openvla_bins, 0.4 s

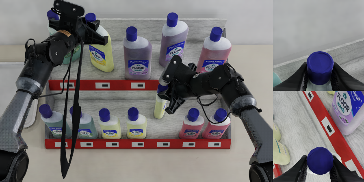R 83 -2 898, -57 11 82, 46 -78 42, 30. L -130 -193 870, 35 -51 79, 92 34 -19, 30. Camera 967, 0 -48 -88

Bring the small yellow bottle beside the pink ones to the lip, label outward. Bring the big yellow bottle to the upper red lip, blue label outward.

128 130 122 129 138 148 0 125 127 121 130 125 120 0
